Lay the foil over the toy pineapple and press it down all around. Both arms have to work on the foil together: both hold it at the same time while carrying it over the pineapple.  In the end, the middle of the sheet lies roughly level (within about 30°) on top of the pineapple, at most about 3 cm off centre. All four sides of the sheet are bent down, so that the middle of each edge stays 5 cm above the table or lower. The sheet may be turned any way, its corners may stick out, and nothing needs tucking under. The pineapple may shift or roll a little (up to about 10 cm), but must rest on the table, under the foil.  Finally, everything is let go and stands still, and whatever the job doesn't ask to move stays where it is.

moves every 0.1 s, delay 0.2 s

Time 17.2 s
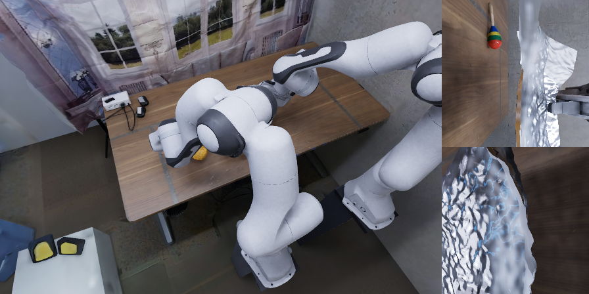C559 R541702422445580478575559529002e631593361 L494708403590515541514401504053e507609335

L501499500500500500462
L501499500500500500483
hold
hold
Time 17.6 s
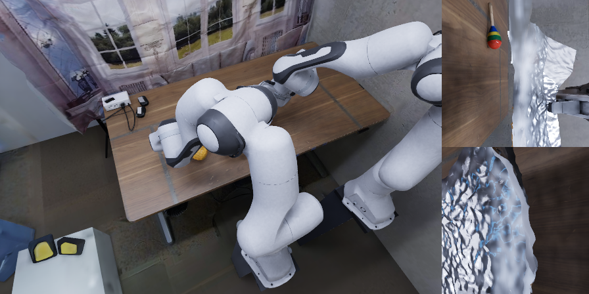C559 R541702422445580478575559529002e631593361 L494708403590515541514401504002e507609335

hold
hold
hold
hold
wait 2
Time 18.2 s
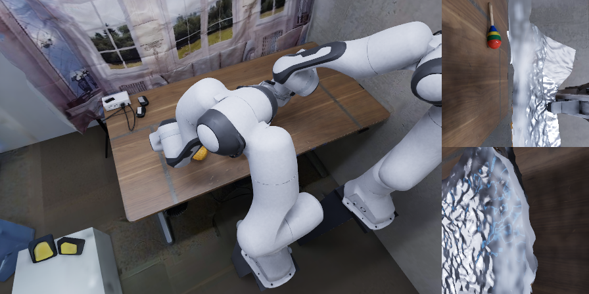C559 R541702422445580478575559529002e631593361 L494708403590515541514401504002e507609334

R487503494499500504499 L486498494500500499498
R473505488497500507499 L472496488
R465508485496500509499 L463494485501500497498
R466508487496500508499 L466494487501500497498
R472505489497501507499 L473496490501501497498
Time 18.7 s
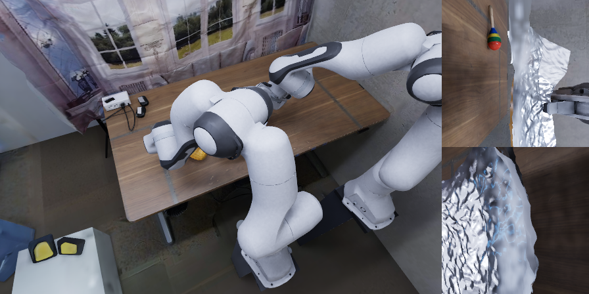C559 R533703419440576476571565528002e628594363 L487707399590514542513401504002e504610334

R471505488497500508499 L472496490
R469506487496500509499 L470496488501501497498
R471507489496500508499 L471496489501500497498
R471509489497500507499 L472498489501500497498
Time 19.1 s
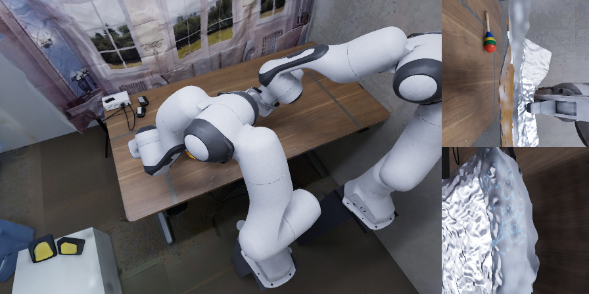C559 R521705413432567472563574524002e622598367 L475704394590510542510401503002e498614333

R470509488497501508499 L472500489501501498498
R471510488496501508499 L473500489
R473514490497500508499 L474504490501501497498
R473515491497500508499 L475506491501501497498
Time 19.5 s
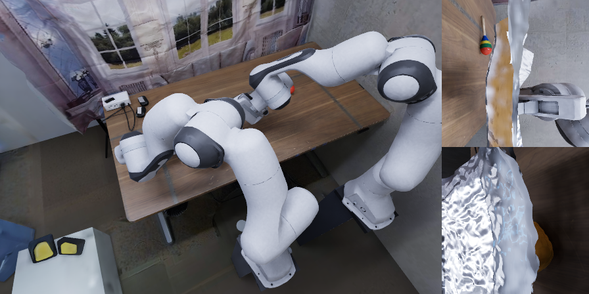C559 R508709408425558468554582519002e616603372 L463703389591506542506400501002e491619332

R474516491497500507499 L476508491
R478519492497500506499 L480512492500500498498
R483518494498501505499 L485513494
R487517496498501505499 L488514495501501498498
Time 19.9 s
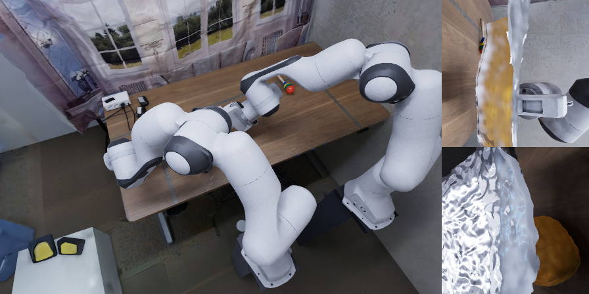C559 R497716403420548466546588516002e609611377 L453706385591503542503400500002e483627331

R488513497499500504499 L490511496
R492506499 L493505498
R496506500 L497506499
R498507500 L499508499
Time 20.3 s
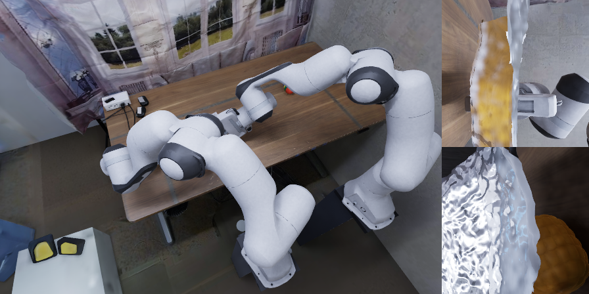C559 R492723401417543464541590513002e604617381 L448711383591501542501400500002e479633331

R498509500499501501499 L499510499
R498508500 L498509499
R498506500 L498506499
R498505500 L499507499
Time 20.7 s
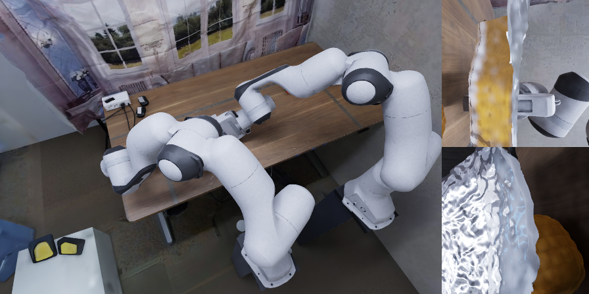C559 R491727401416542464540591513002e603620382 L447714383591501542501400500002e478635331

R498506500500500501499 L499507499
R498504501 L499506499
R499501501 L499503500
hold
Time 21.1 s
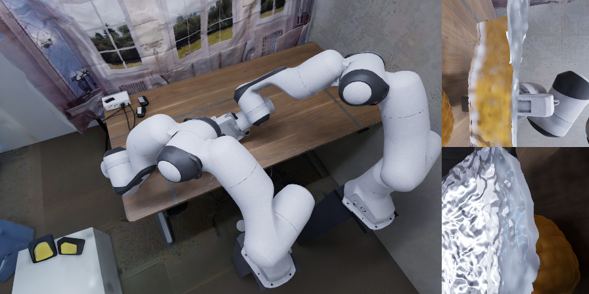C559 R491729401416541464540591512002e602622383 L447716382591501542501400500002e477637331

hold
hold
hold
R500498501499500502499 L501505499498500504514
R501497501498500504499 L501508500496500509512
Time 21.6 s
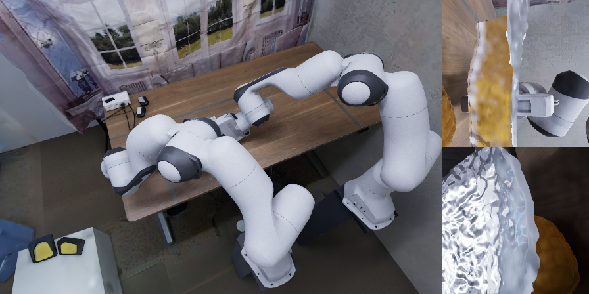C559 R491730401416541464539591512002e601622383 L447716383591501542501400500002e477637331

R501498501497500507499 L501514500494500515525
R501500500496500509499 L501517500492500517513
R500500500495500511499 L499524497492500517522
R500499501494500512499 L498526496493500517513
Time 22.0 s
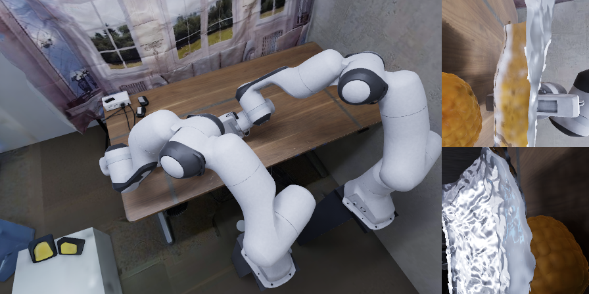C559 R491728401413534463533594510002e602623385 L446721383590518541516402507024e480634333

R499498501495500511499 L497527497493500517518
R499499500495500510499 L498525498492500517510
R497499499496501508499 L499522498492500517509
R498499500497501506499 L499520497493500517500
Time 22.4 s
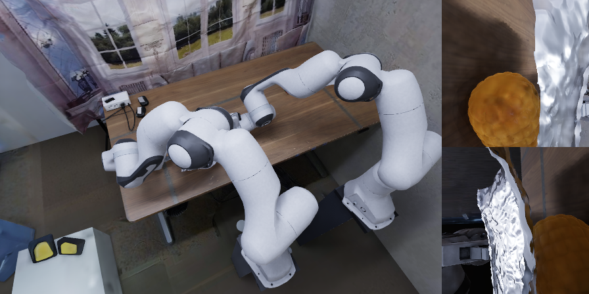C559 R491728401409516461517599502002e604627390 L444732382582544537540410518048e486630337

R499500500499500503499 L500517498493500517500
L501516498492500517500
L503515500492500517500
L504514500492500517500
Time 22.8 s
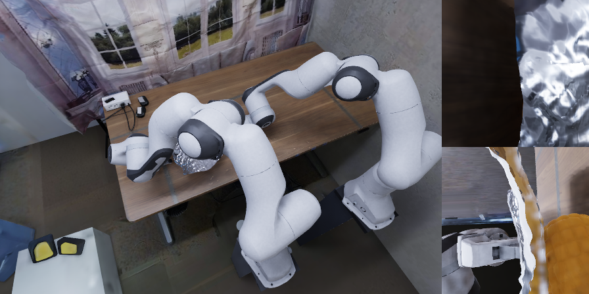C559 R490727401408508461509600499002e604629392 L443741381568567531561426528052e493626341

L505511500493500516500
L506508500494500514500
L507505501495500511496
L507503501496500509500
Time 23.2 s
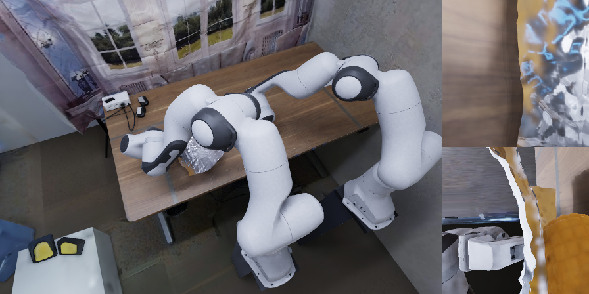C559 R490727401408508461509600499002e604629392 L444747382550584522577446534052e502622344

R500504501503500493514 L504501500498500505500
R501508501507499485513 L502499499
R501510501509498482523 L499499498
R501511501508498483510
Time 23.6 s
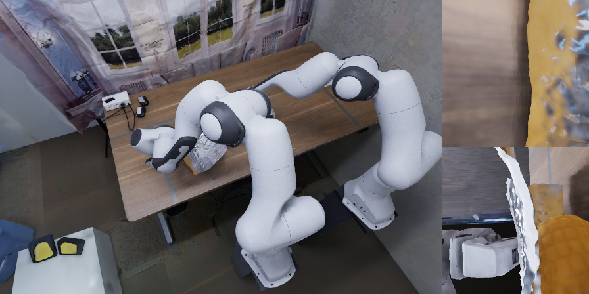C559 R491729401409515461516599502010e603629392 L447748383540590518582456537046e508620346

R504518503508499483515
R505518503508499483508
R501514502508499483507
R500513501508499483500
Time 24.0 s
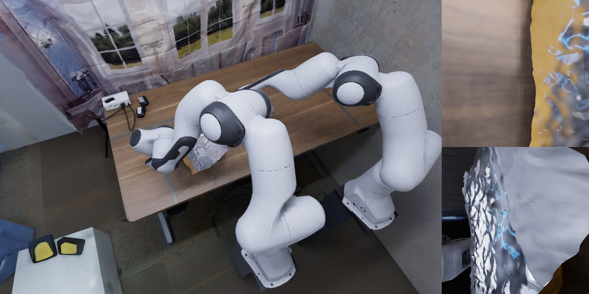C559 R492735402418543463540590515032e600626385 L446748382540590518582456537046e508620346

R499515501508499483500
R499516501508499483500
R497515500509499483500
R496514500509499483500
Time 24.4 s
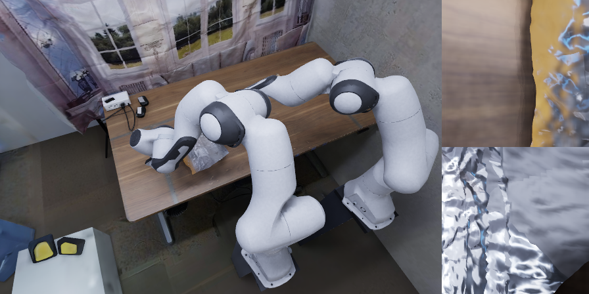C559 R492741403432566469561575526035e595626378 L446748382541590518582456537046e508620346

R494511499508500483500
R494510500508500483500
R497487503505500490492 L499482497500500500484
R500465505501500497492 L498464495500500500484
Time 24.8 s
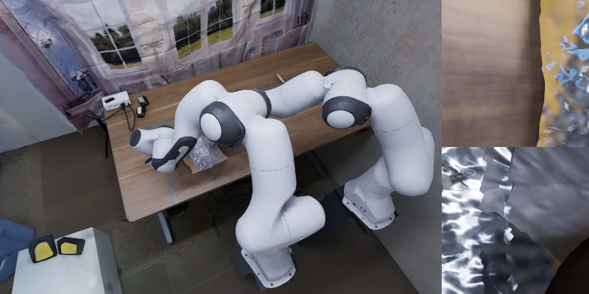C559 R490747402450584478576555535035e589628370 L446748382541590518582456537046e508619345

R499452517498499500482 L505453485500499500473
R495456524498499498490 L512457477501499500489
R485475525498499497484 L521475473502498501482
R481486523497498497500 L522485475504498502500
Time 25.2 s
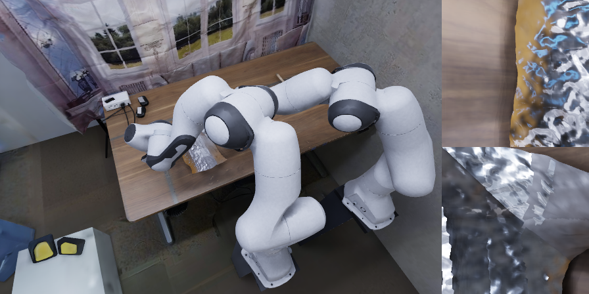C559 R488733407455587479579550536010e590624366 L447734379540589520581455537010e511610337

R481491524497498496500 L522491475504498502500
R476491517497498497500 L526492484504498502500
R470491507497498497500 L531492493504498502500
R468495501497498497500 L534495497504498502500
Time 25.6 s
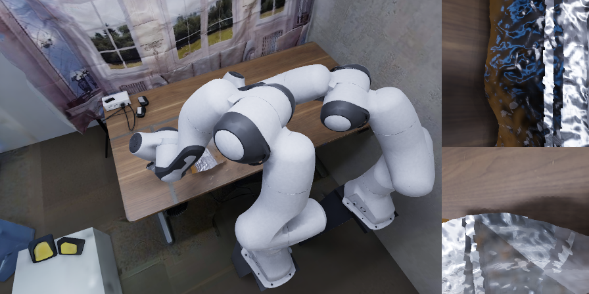C559 R481727417459588475580548537000e588629369 L456727369538589526581454537000e517599324

R469498499498498497500 L533497501503498502500
R468496496498498498500 L532497505502498501500
R469496493 L531498508501498501500
R472508491 L526510509
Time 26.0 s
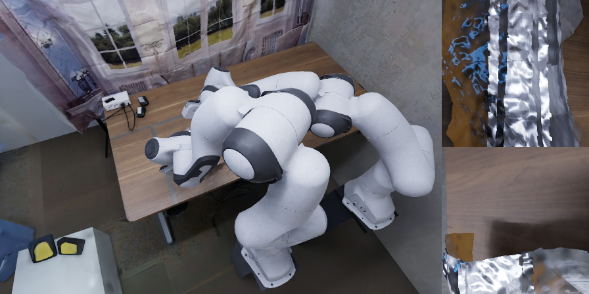C559 R468725417463588471581546537000e583641372 L470724368536588532581453536000e521593313

R477518490 L521519510
R485516492 L512517509
R494514496 L503517506
R501512498 L496515503
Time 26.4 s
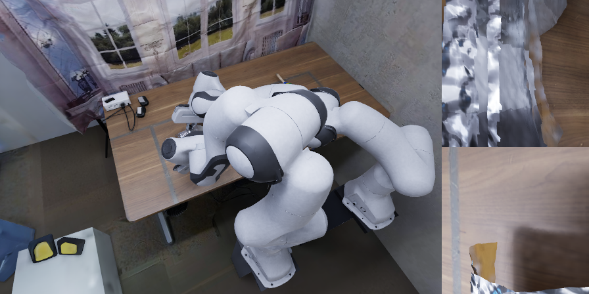C559 R458729413463588470581546537000e579655372 L481729371536588533580454537000e524593313

R502515498 L497518501
R501514496 L498515505
R500509496 L497510506
R501507496 L497508503
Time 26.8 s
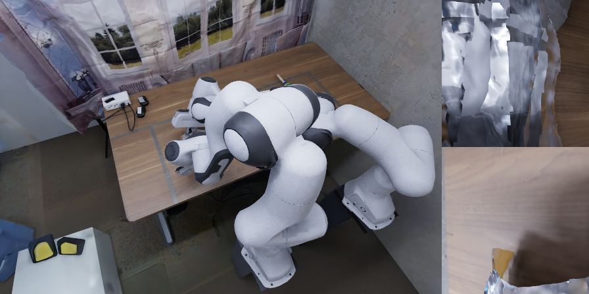C559 R458736413464588470581546537000e578661372 L482735372535588532581454537000e523596321

R500508496 L498508503
R500506497 L498506503
R500505497 L498505503
R500504497 L497505503
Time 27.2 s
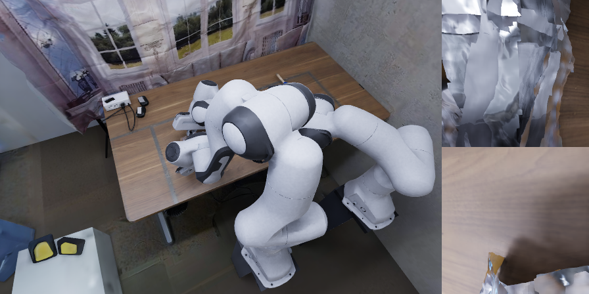C559 R458739412464588470581546537000e578662372 L481739373535588533581454537000e523598326

R501506496 L498506503
R501505496 L498505503
R500502497 L499503502
R499499498
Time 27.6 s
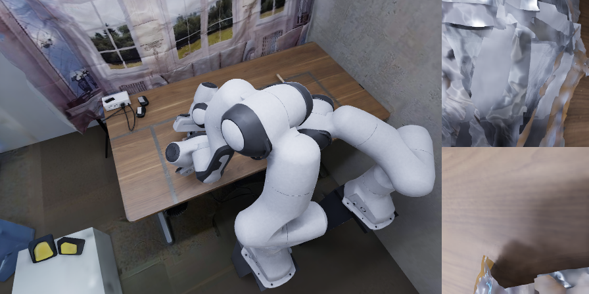C559 R458742411464588470581546537000e578662372 L481740374535588533581454537000e522599328

R499498498
R500498498
R500499498
hold
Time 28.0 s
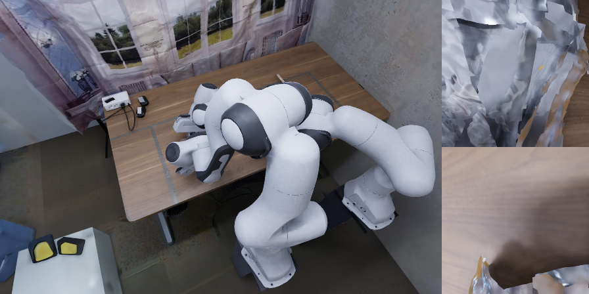C559 R458742411464588470581546537000e578662372 L481741374535588533581454537000e522600328

hold
hold
hold
hold
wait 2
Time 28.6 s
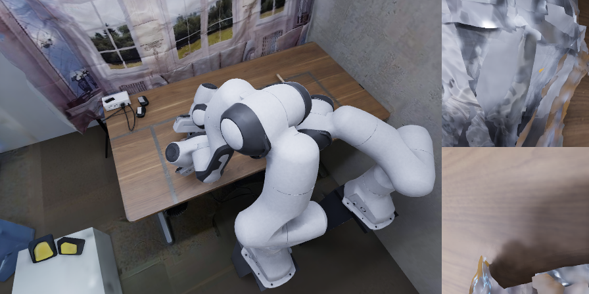C559 R458742410464588470581546537000e578662372 L480741374535588533581454537000e522600329

hold
R501486504500500500514 L499486497500500500514
R502472508500500500509 L498472493500500500509
R510459509499500500521 L491458489500500500520
R518459507500500499509 L486456487500501500510
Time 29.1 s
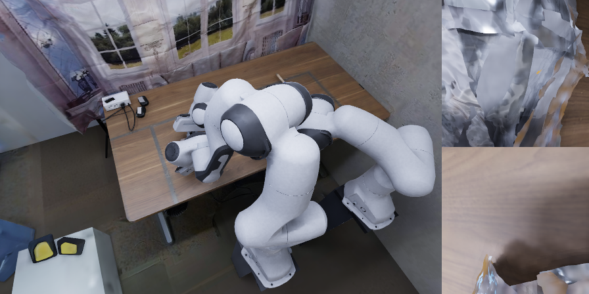C559 R458738411463588470581546537008e578659372 L480738374535588533581454537007e522598326

R527472499501500499520 L479470489498501499520
R530483492502501500511 L477481491497501499513
R529491490502501501507 L477489493497502499507
R529491489502501501509 L478488496497502499510
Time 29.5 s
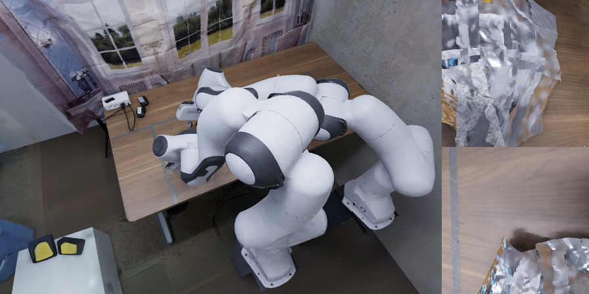C559 R466723413464588470581545537032e582641371 L473723370535588533581454537030e523592310

R530488489502501501509 L476488494497501499510
R530490488502501501506 L476490494497501499507
R528488487502501501511 L479488495497502498511
R527486487502501501511 L480485496497502498511
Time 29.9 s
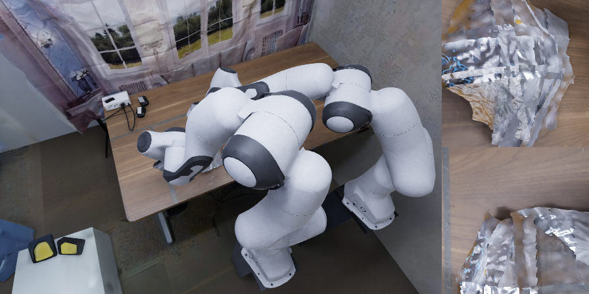C559 R479718409463589473581545537044e589624366 L462718367537589529581455537044e521592310

R525484488502501501506 L480484496497501499506
R526476486502501501510 L481476495497501499510
R527468485502502501510 L481468495497502499510
R527460484503502501514 L482458496497502499515
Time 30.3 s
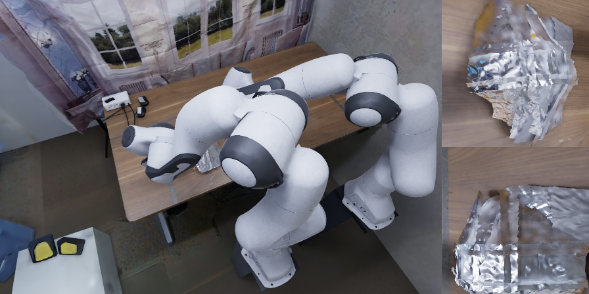C559 R490712404461589476581545537057e599612362 L454712366539589525581454536056e519593310

R525458485503501501508 L485456495497501499509
R517464487502501500511 L491463497497501499511
R512470490502501500506 L494468498497501499506
R505485495 L498484498
